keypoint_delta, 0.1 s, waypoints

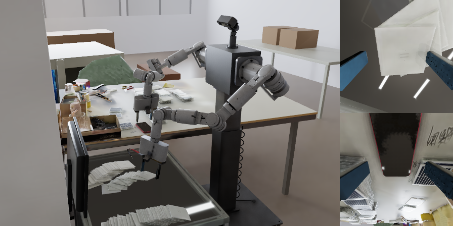R -169 789 2049, -14 95 28, -90 0 -44, 89. L -105 887 1526, -16 99 -7, -80 -8 59, 94. Camera 921, 0 34 94, 100 0 0

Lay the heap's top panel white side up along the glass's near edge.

R500500499500500502500500502 L499501502500500500500500500
